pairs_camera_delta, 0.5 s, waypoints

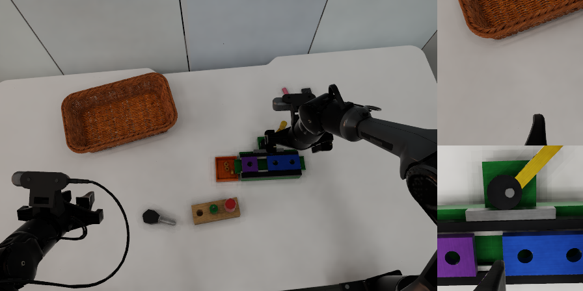R 181 6 804, -1 34 94, 100 -4 2, 98. L -277 103 651, 4 -27 96, 100 4 -3, 39. Camera 846, 0 -38 -92

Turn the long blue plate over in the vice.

R: position x=+0 y=+15 z=-7 rotation rx=-2.2 ry=+0.0 rz=-0.6 grip=+1 | L: position x=+0 y=+0 z=+0 rotation rx=-0.1 ry=-0.1 rz=-0.2 grip=+1
